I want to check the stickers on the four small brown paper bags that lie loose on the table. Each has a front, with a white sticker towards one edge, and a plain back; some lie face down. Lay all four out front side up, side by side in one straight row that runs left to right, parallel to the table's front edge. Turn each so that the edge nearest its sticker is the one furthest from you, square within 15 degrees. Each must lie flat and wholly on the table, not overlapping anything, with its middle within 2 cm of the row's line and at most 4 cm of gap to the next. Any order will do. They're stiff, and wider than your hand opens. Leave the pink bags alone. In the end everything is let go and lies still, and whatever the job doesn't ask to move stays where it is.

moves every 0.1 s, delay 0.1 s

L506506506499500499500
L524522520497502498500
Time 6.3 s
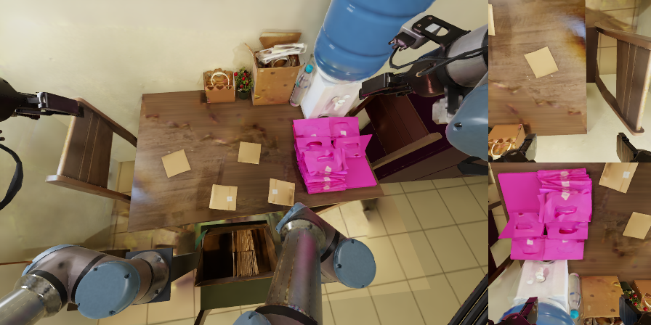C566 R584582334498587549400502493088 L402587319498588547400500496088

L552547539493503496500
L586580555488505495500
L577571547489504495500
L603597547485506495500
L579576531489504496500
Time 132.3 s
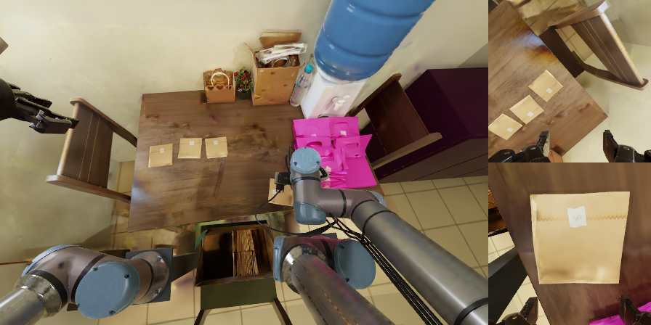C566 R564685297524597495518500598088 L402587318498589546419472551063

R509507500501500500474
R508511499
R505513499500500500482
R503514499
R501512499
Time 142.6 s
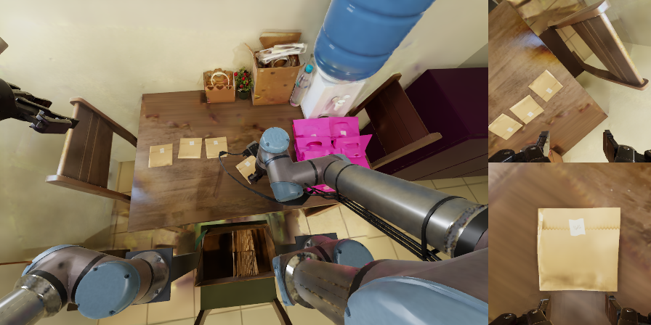C566 R525685315500600501579500561062 L402587318498589546419472551063

hold
R502501498
R505503495500501500500
R508504492
R510505490499502500500
R508508492
R506512494
R504514497
R502515498
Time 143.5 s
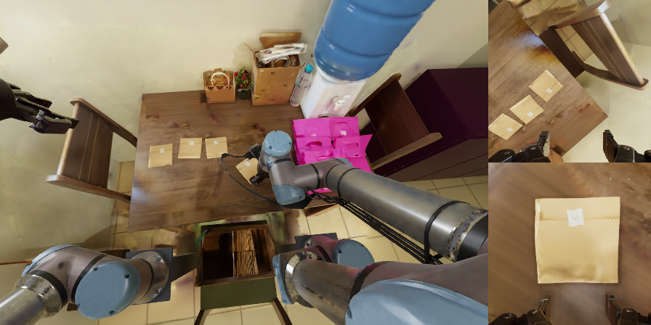C566 R527687313500600500580500560062 L402587318498589546419472551063

R501513499
R500511500
R499508501
R499506502
R498504503
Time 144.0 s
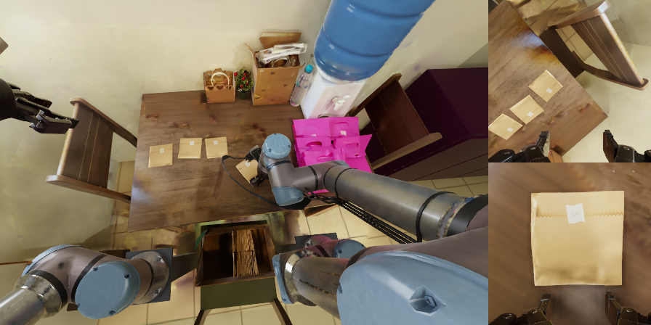C566 R528690313500600500580500560062 L402587318498589546419472551063

R497503504
R495502506
R494501507
R493501509
R492500511500499500500
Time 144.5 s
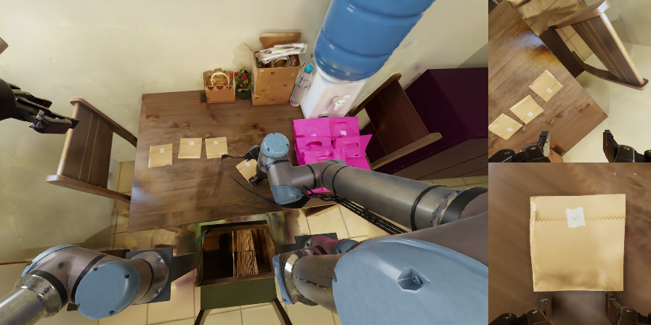C566 R527691314500600500580500560062 L402587318498589546419472551063

R491500511500501500500
R490501512500503500500
R489501512500505500500
R488501512500506500500
R488501512500507500500
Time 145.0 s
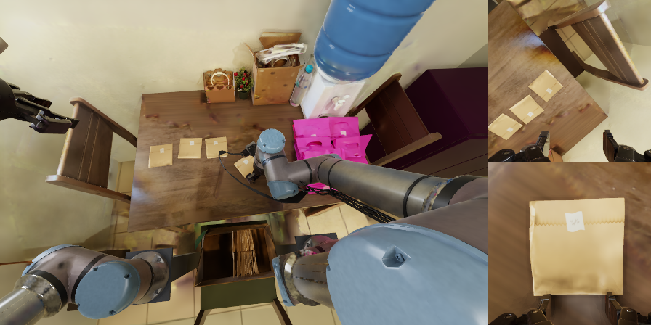C566 R524691318500600500581500559062 L402587318498589546419472551063

R488501512500508500500
R489501512500508500500
R489501512500508499500
R490501512500508499500
R490501513500508499500
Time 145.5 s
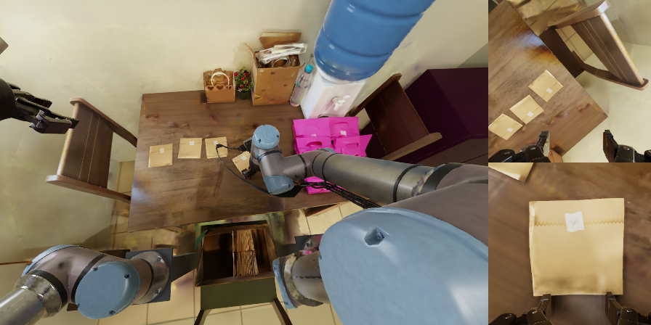C566 R520691322500600500585500552062 L402587318498589546419472551063

R490501513500508500500
R490501513500508500500
R490501513500508500500
R490501513500508500500
R491501513499508500500
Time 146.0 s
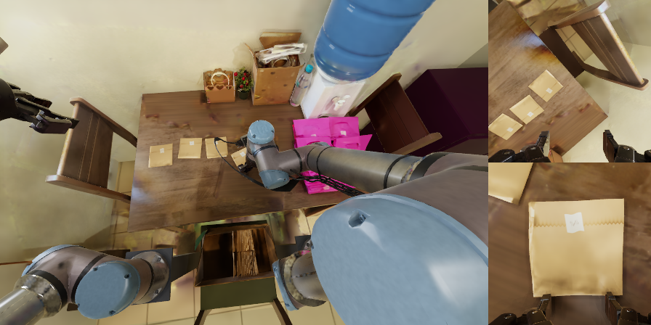C566 R517691326500600501590500545062 L402587318498589546419472551063

R491501514499508500500
R492502514499508500500
R491502514500508500500
R492502514500508500500
R500500500500500500500
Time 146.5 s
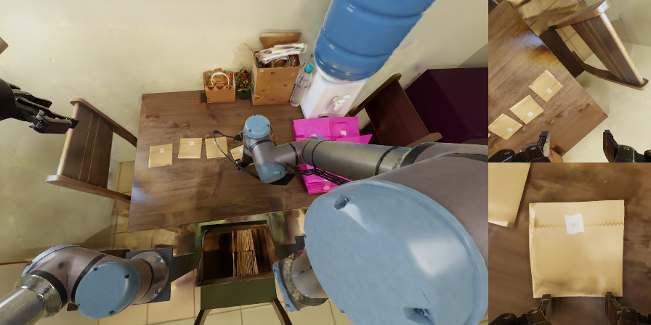C566 R515691330500600500593500537062 L402587318498589546419472551063

R500500500
R501500497
R502500497
R501500498
hold
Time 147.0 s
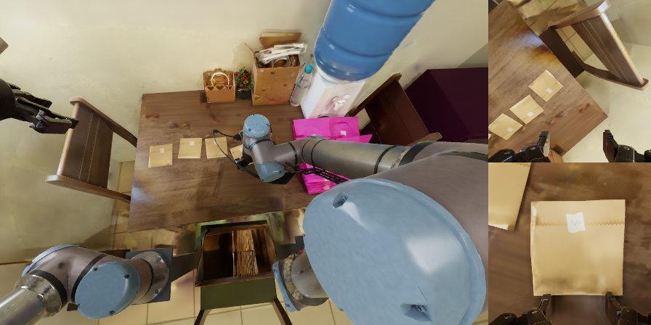C566 R514691330500600500593500537062 L402587318498589546419472551063

R500495500500501500500
R500484501
R500479501
R499480502
R499486502
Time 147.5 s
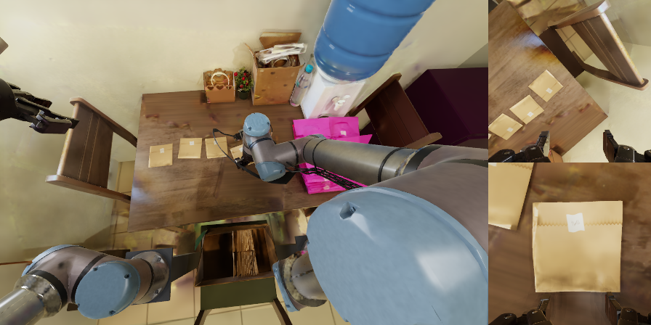C566 R514688330500600500593500537062 L402587318498589546419472551063

R500492501
R500496501
R500498501
hold
hold
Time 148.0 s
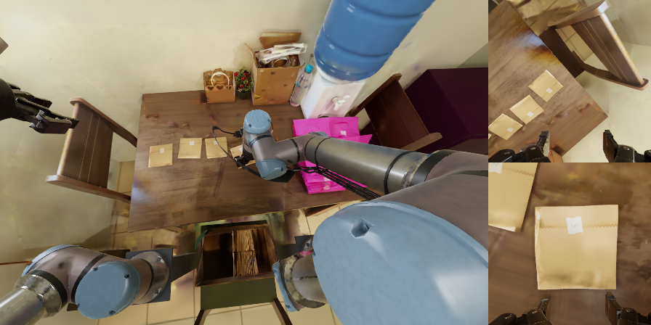C566 R514686330500600500593500537062 L402587318498589546419472551063

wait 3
R501501497
R502502494
R503504491
R504504488
R504508490
R503512493
R502514496
R501515498
